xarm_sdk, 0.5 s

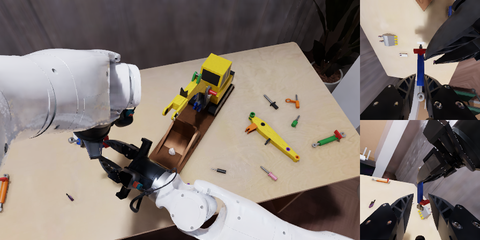R 415 165 209, 70 71 -8, 62 -56 55, 33. L 441 213 234, 17 39 -91, -98 -1 -19, 16. Camera 84 62 819, 52 -12 -84, -23 -97 0
right.set_servo_cartesian([415.2, 165.2, 208.8, 98.0, -56.5, 128.6])
right.set_gripper_position(332)
left.set_servo_cartesian([440.8, 213.1, 234.2, -168.4, 22.2, -84.7])
left.set_gripper_position(156)

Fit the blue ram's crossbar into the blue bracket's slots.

right.set_servo_cartesian([419.3, 173.4, 210.0, 98.0, -56.5, 128.7])
right.set_gripper_position(341)
left.set_servo_cartesian([440.5, 214.3, 234.4, -168.4, 22.4, -84.8])
left.set_gripper_position(0)
